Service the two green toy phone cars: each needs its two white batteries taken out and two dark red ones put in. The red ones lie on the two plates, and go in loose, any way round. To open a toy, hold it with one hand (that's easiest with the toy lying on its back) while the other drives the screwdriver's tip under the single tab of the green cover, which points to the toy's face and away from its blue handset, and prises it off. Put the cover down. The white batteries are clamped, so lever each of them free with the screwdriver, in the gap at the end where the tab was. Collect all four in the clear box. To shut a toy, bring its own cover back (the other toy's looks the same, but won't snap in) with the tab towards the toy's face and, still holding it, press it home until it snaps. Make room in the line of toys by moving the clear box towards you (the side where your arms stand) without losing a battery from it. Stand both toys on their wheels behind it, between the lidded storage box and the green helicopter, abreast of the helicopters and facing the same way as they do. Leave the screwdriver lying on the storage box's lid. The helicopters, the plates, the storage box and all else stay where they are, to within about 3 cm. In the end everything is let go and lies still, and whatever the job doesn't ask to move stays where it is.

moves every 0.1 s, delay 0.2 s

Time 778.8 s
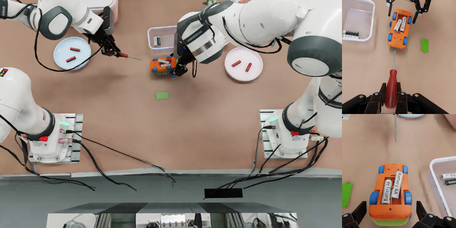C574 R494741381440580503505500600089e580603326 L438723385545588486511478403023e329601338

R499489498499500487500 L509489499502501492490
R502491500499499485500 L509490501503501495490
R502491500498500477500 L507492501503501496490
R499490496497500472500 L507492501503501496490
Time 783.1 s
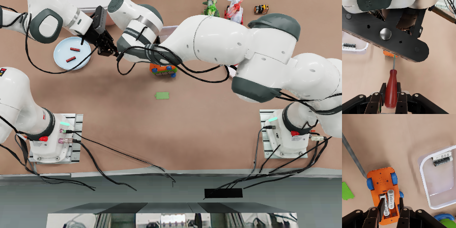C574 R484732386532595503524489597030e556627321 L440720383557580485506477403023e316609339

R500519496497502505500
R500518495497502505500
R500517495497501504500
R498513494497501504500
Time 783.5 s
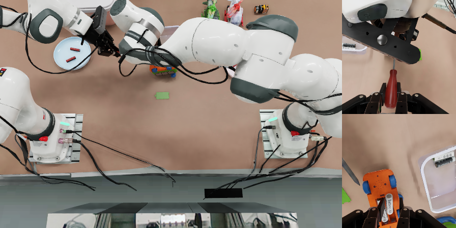C574 R485736386532595503524489596030e555629321 L440720383557580485506477403023e316609339

R497510494497501504500
R496508494497501505500
R495506494497501505500
R495506494497501505470
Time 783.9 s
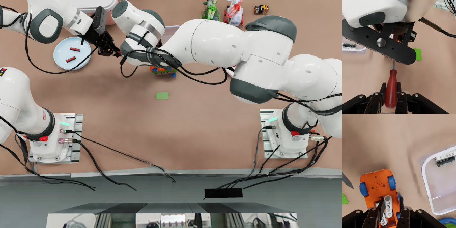C574 R486738386533594503525489596030e555629321 L440720383557580485506477403023e316609339

R496506494497501505470
R498505495498500504471
R501504497498499502486
R501503497499499502487
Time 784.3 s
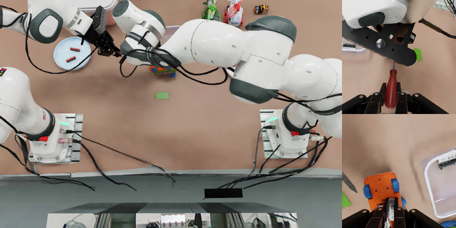C574 R484739386530595501526491596013e555629321 L440720383557580485506477403023e316609339

R502503497499499501487
R502503497
R502503497
R502503497
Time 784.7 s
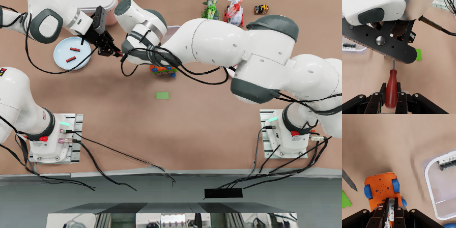C574 R484739385528596500526492596013e555628321 L440720383557580485506477403023e316609339

R502503497
R500497497
R498490497
R496483498
R494476498
R493472498
R493468499
R494472501
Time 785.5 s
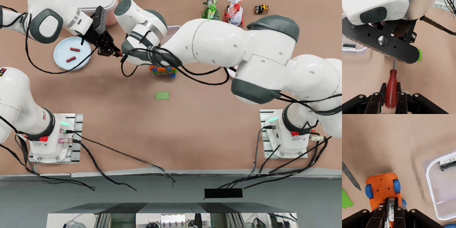C574 R483738385527596500525492596013e556628320 L440720383557580485506477403023e316609339

R496478502
R498483503
R499486503
R499486503
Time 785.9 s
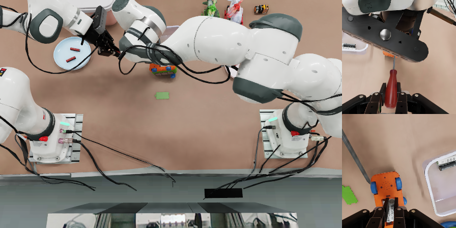C574 R482734384527596500525493597013e556626320 L440719383558580485506477403023e316609339

R499486503
R498488503
R499492504
R500497504
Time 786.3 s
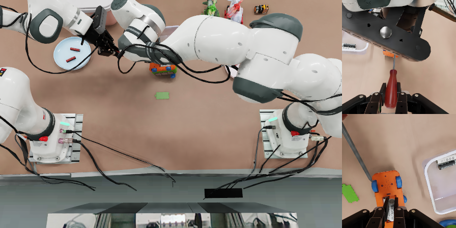C574 R482732384527596499525494597013e556626320 L440719383558580485506477403023e316609339

R501500504
R502502504
R501503504
R501503503
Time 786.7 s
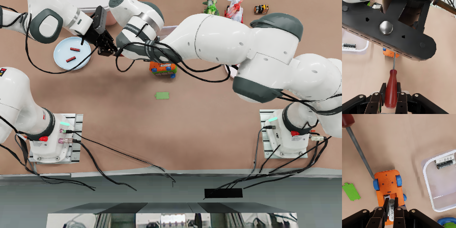C574 R482730384528596499525494597013e556626321 L440719383558580485506477403023e316609339

R500502502
hold
hold
hold
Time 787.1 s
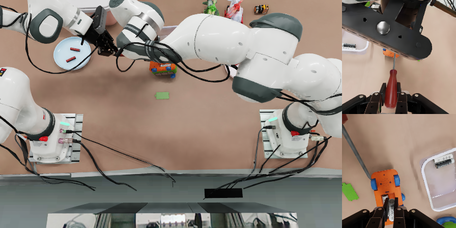C574 R482730385529596500525493596013e556627321 L440720383558580485506477403023e316609339

hold
hold
hold
hold
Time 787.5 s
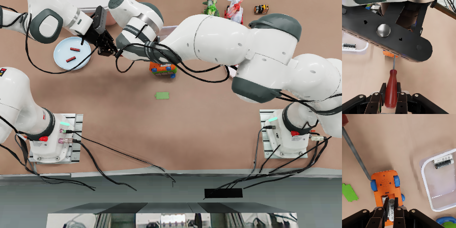C574 R482730385529596500525492596013e556627321 L440720383558580485506477403023e316609339

R499493502
R497487503
R498488511500497504490
R500491518499495506490
R506500530499491511490
R510507539498488514490
R517514549497484519490
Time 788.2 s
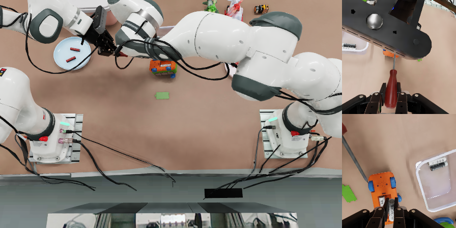C574 R480728389526597502524492597013e557627323 L440719383558580485506477403023e316609339

R521519553495482523490
R520519549493482524490
R519517544493483524490
R514516533494486520490
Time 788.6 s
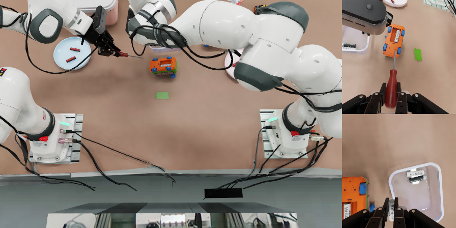C574 R483733408511599505509494599013e559625329 L440719383558580485506477403023e316609339

R509517524496489518490
R504521510497492513490e511497519
R501525502498495510490e506501514
R499529495498497507490
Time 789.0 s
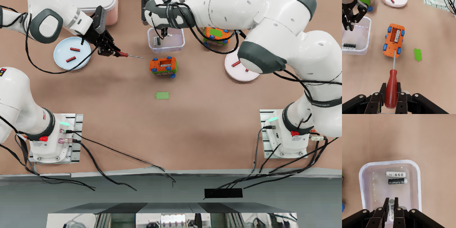C574 R488739422494600501496499600013e563624339 L440719383558580485506477403023e316609339

R498531494499498506490
R499528495499499504490
R499525497500499504490
R500516498500499504490
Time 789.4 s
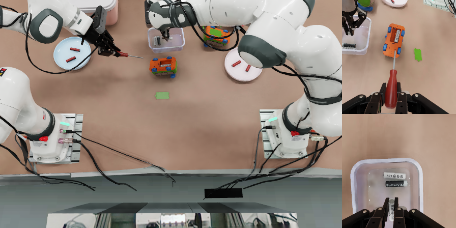C574 R488747422490599499493500600013e564625343 L440719383558580485506477403023e316609339

R499508499500499504490
R499503499500500504514
R500503499499500504513
R500503499499500504513
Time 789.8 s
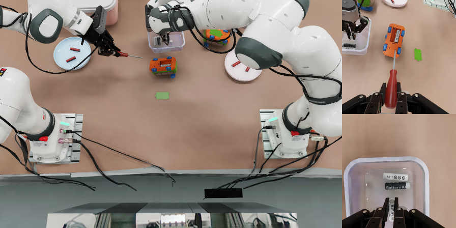C574 R488751422490599499493500600013e563627343 L440719383558580485506477403023e316609339

R500503499499500504506
R501503500500500503500
R502503499
R502501499
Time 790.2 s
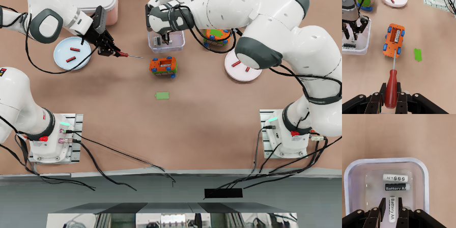C574 R488751422487599499493501600026e563627343 L440719383558580485506477403023e316609339

hold
R500498498
R499498498
R499498498
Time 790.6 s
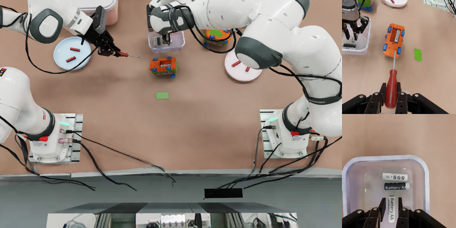C574 R488752422486599499493500600026e563627343 L440719383558580485506477403023e316609339

R500489499
R500481499
R502469499500500500540
R505460497500500500540
R516462490499500502540
R525468483499501504540
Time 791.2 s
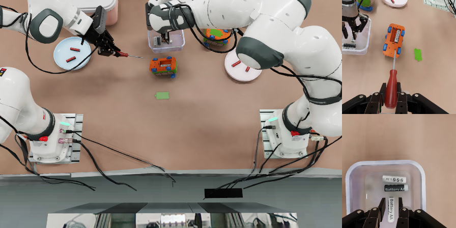C574 R487748423485599500493499600034e564625342 L440719383558580485506477403023e316609339

R537478472498501507535
R543485465499502511523
R546488452499503517510
R547488441499504521500
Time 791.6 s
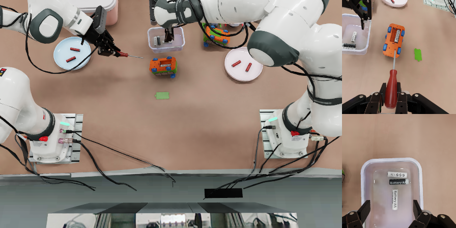C574 R491740420479598500494499600083e570617340 L440719383558580485506477403023e316609339

R541485432499504525500
R533481435499503524500
R523480450500501518500
R511479456501501518500
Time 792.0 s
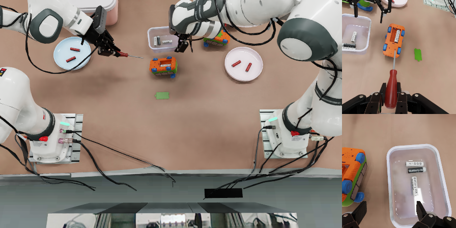C574 R503740405458591501500498600088e582605336 L440719383558580485506477403023e316609339

R501481471501501514500
R494483467501502517500
R487484468500502517500
R481484466500501518500
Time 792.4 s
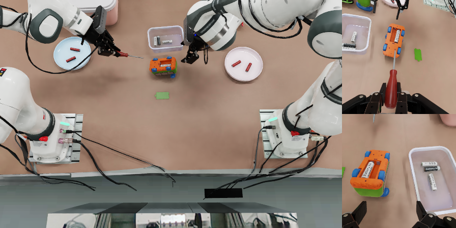C574 R508737392443582503503498600088e591598333 L440719383558580485506477403023e316609339

R480483474500500516500
R480483482500500513500
R484483491500500509500
R486484495500499507500
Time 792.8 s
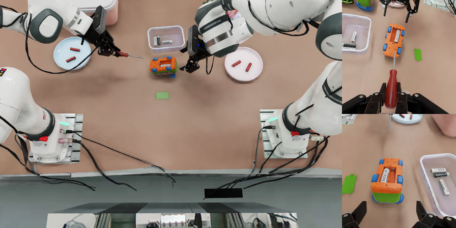C574 R506737382433574505506498600088e593597331 L440719383558580485506477403023e316609339

R487485497499499506500
R488485498499499505500
R489486499499499505500
R490486499500499505500
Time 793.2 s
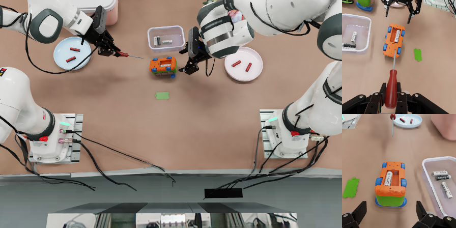C574 R505736381431572506506498600088e594597331 L440719383558580485506477403023e316609339

R491488499500499504500
R495491500
R498496501
hold
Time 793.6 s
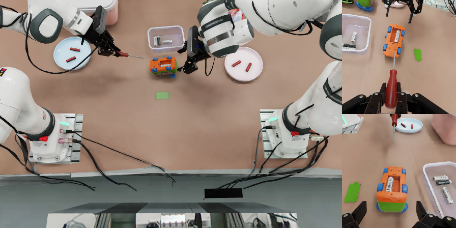C574 R502733380428570505505498600088e595596330 L440719383558580485506477403023e316609339

R502502501
R502503501
R501502500
hold
